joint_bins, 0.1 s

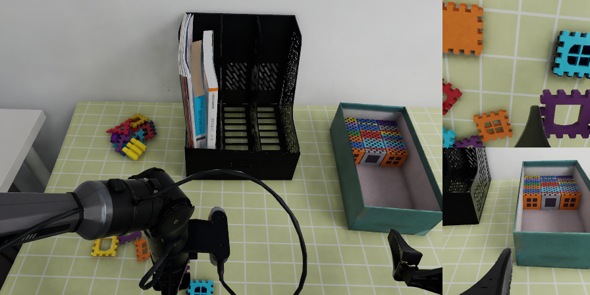R joints 1 -1 0 0 26 3, 169 -293 151, 93 2 -36, 1 -100 -5, 100. L joints -54 89 -45 -2 51 34, 145 105 70, -2 1 -100, -100 -8 2, 47. Camera -55 34 629, 65 -1 -76, 1 -100 1

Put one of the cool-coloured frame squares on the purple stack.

128 128 128 128 128 128 255 124 130 126 128 128 127 89
